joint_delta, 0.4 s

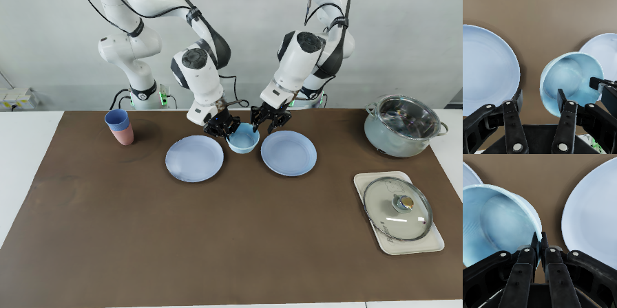R joints 18 1 19 -124 15 133 25, 428 -16 145, -2 25 -97, 7 -96 -25, 3. L joints -5 -14 -29 -131 -23 126 -22, 422 107 181, 2 -25 -97, 8 -97 25, 52. Camera 1043 -36 899, -58 4 -81, 3 100 2

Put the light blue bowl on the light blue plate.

R500500500500500500500497 L500520495501503510495501
